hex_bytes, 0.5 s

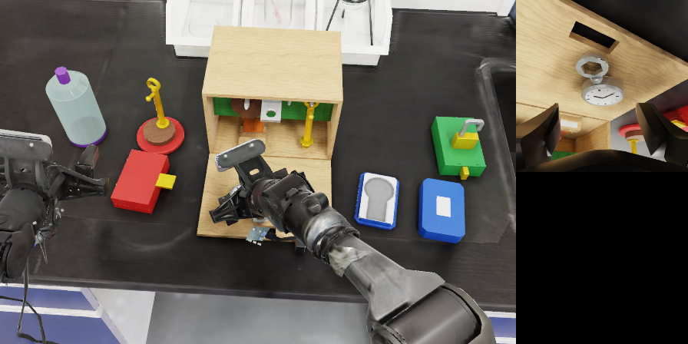R -15 758 468, -26 80 55, -90 0 -43, 70. L -286 605 454, 9 35 93, -99 -7 12, 63. Camera 816, 0 82 57, 100 0 0

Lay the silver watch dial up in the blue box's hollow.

8008008008008008003887FB7FA7FD8077FD80A4AB
